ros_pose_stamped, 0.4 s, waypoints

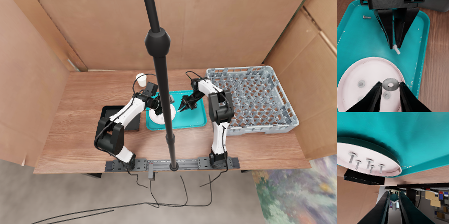R 324 -63 95, -27 67 -69, -84 -52 -17, 10. L 302 22 155, 19 -60 -78, -95 -31 0, 20. Camera -187 10 989, 49 0 -87, -2 -100 -2
right_pose: {position: {x: 0.3240, y: -0.0631, z: 0.0947}, orientation: {x: -0.820, y: 0.417, z: 0.297, w: 0.255}}
right_gripper: {position: 0.0101}
left_pose: {position: {x: 0.3021, y: 0.0221, z: 0.1555}, orientation: {x: 0.762, y: -0.556, z: 0.270, w: 0.197}}
left_gripper: {position: 0.0202}

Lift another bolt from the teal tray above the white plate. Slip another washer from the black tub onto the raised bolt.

right_pose: {position: {x: 0.3297, y: -0.0580, z: 0.1036}, orientation: {x: -0.815, y: 0.415, z: 0.299, w: 0.273}}
right_gripper: {position: 0.0000}
left_pose: {position: {x: 0.2984, y: 0.0006, z: 0.1500}, orientation: {x: 0.768, y: -0.548, z: 0.266, w: 0.199}}
left_gripper: {position: 0.0093}
